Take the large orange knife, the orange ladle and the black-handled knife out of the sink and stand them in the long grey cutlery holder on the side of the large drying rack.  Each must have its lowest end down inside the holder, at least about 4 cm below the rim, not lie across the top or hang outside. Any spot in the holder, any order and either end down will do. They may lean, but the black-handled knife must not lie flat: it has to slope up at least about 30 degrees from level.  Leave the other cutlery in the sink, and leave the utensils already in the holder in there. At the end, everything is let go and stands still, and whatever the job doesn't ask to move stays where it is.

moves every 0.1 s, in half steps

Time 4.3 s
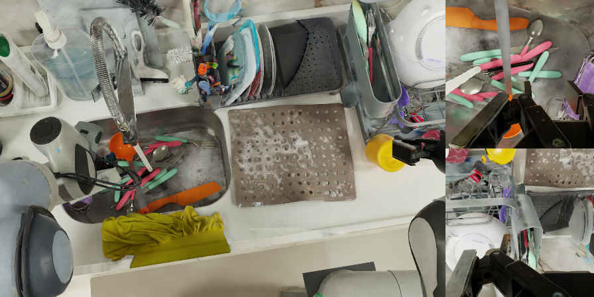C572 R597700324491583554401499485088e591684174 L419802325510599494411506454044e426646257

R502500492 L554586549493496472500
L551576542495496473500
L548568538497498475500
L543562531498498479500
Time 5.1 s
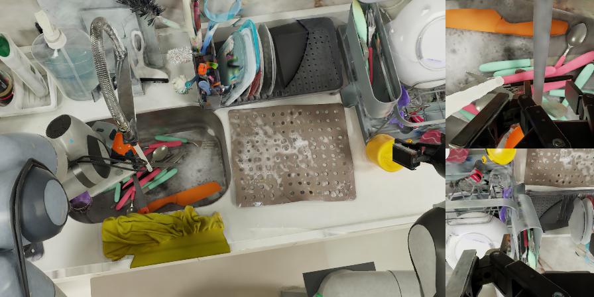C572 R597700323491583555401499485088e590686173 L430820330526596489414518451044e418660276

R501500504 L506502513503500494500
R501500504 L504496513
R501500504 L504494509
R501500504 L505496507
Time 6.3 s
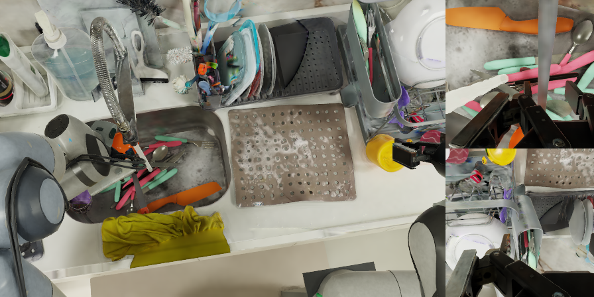C572 R597701323491583555401499485088e590686173 L431821332528595491415521452044e416661276

R500496502
hold
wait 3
L502506500
L502512500
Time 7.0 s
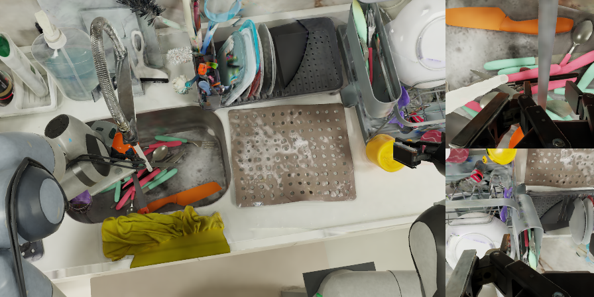C572 R597700323491583555401499485088e590685173 L431821332528595491415521452044e416661276

L504518501
L504522501
L506522503500498500500
L507522505
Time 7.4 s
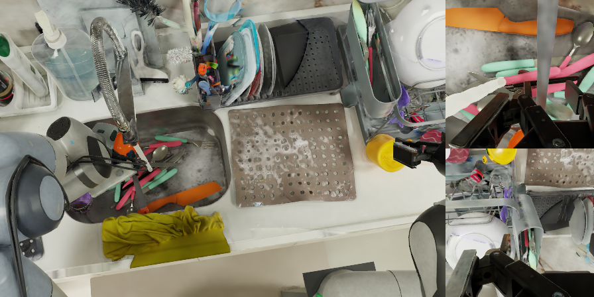C572 R597700323491583555401499485088e590685173 L431823331529595490415521451044e415663278

L507522505
L507522505
L507522505
L507522505
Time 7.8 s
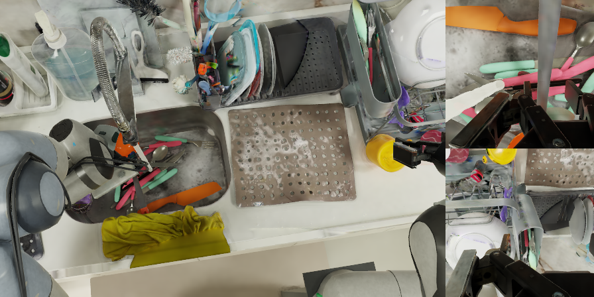C572 R597700323491583555401499485088e590685173 L432826331529595490416521451044e415665279

L507518507
L507518507
L507518505
L507518505
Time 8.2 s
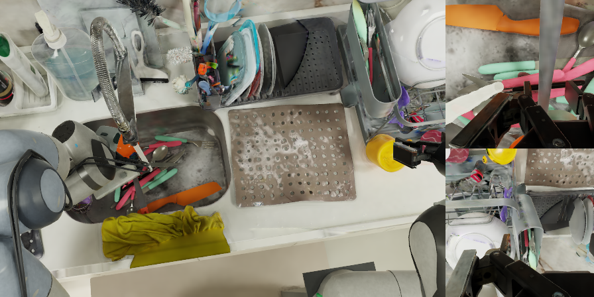C572 R597700323491583555401499485088e590685173 L433828331529595490416521450044e414667281

L509520504
L509522504
L507516505
L507516505
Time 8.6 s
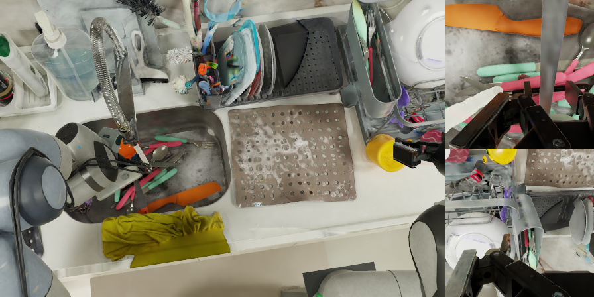C572 R597700323491583555401499485088e590685173 L434831330529595490416521450044e414669282

L505516505
L505514505
L506514503
L505514505
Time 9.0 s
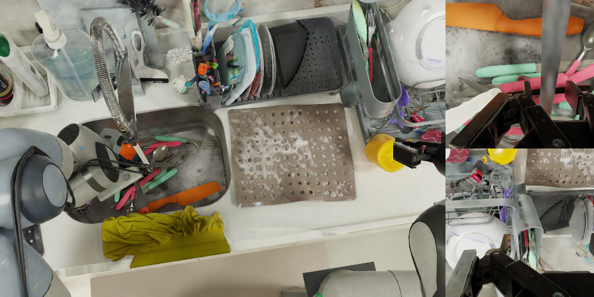C572 R597700323491583555401499485088e590685173 L434833330529595490416521450044e413670283

L505512505
L505508505
L505506505
L503504505
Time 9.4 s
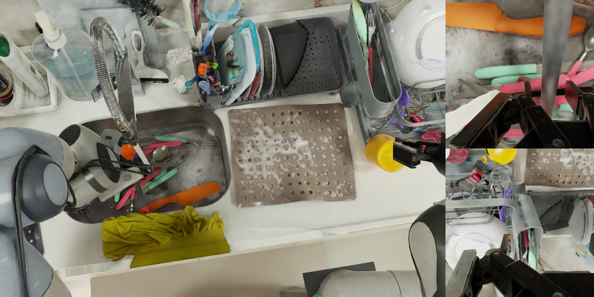C572 R597700323491583555401499485088e591685173 L434834330529595490416521450044e413671284

L503502505
L503502505
L503502505
L501502504
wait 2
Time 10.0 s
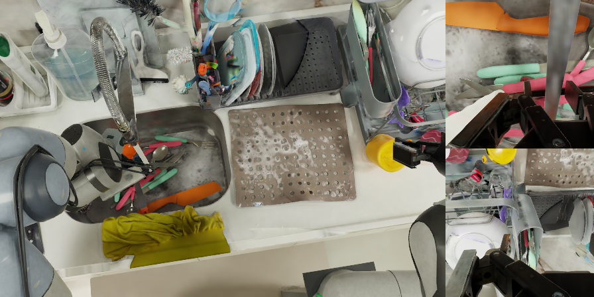C572 R597700323491583555401499485088e591685173 L435834331529595491415521451044e414671285

L496502499
L494502499
L494500497
L496500499
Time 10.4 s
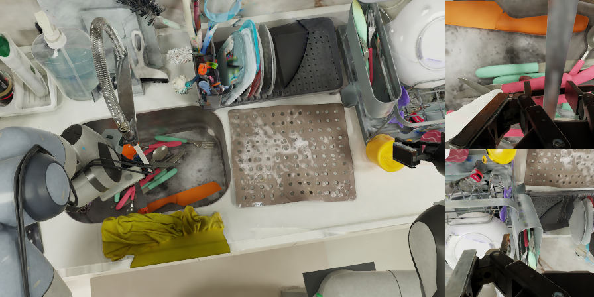C572 R597700323491583555401499485088e591685173 L435834331529595491415521451044e414671285

hold
hold
hold
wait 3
L500498498498500500460
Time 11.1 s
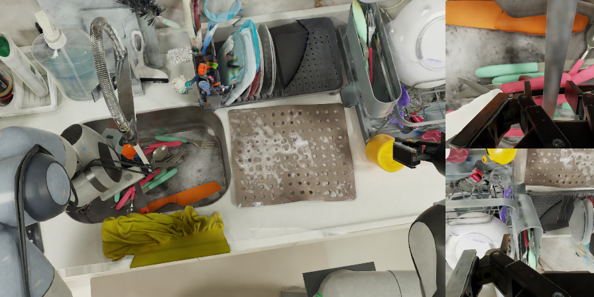C572 R597700323491583555401499485088e591685173 L435834331529595491415521451043e414671285

L500498498498500500460
L500498498498500500460
L502498498498500500475
L502498498498498500484
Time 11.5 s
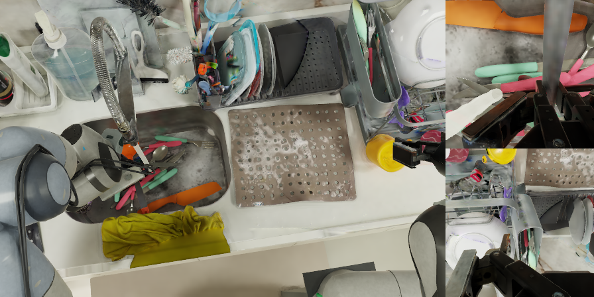C572 R597700323491583555401499485088e591685173 L434835331528595491415520451016e414671285

L502498498498498500484
L502498498498498500484
hold
hold
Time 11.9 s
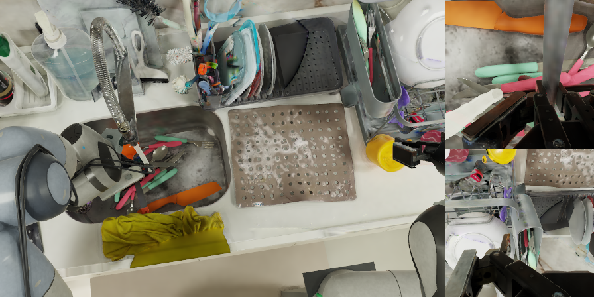C572 R597700323491583555401499485088e591685173 L435834331529595490415520451016e414671285

hold
hold
L498486498500496500490
L494472497498494498490
